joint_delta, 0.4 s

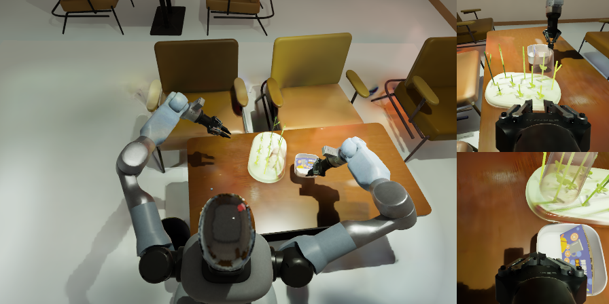R joints -100 -32 43 79 55 8 -63, 475 -407 76, 9 40 -91, 99 -12 4, 2. L joints 134 68 -93 -46 -78 3 77, 617 -14 219, -12 -78 -61, -99 15 0, 22. Camera -174 7 1234, 56 -1 -83, 0 -100 1

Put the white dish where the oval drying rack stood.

R456481520472521501516498 L500500500500500500500501
